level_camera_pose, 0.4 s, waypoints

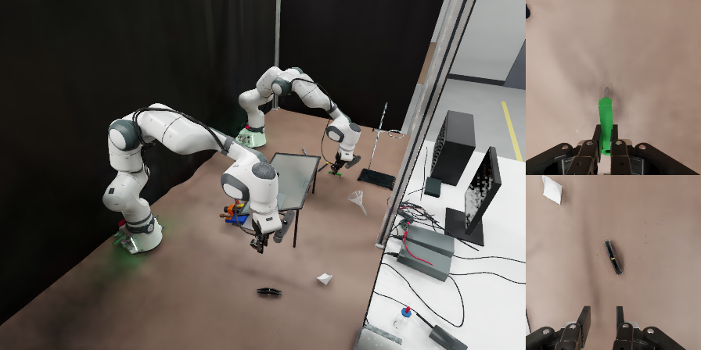R -1 842 707, -2 100 5, -46 4 -89, 30. L 446 1087 1496, -15 98 16, -74 0 -67, 12. Camera 1122, 0 60 80, 100 0 0
R500711427498600505454504411030 L612772624485598516426500433012

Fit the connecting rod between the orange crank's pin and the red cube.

L589734617483597516430500429000
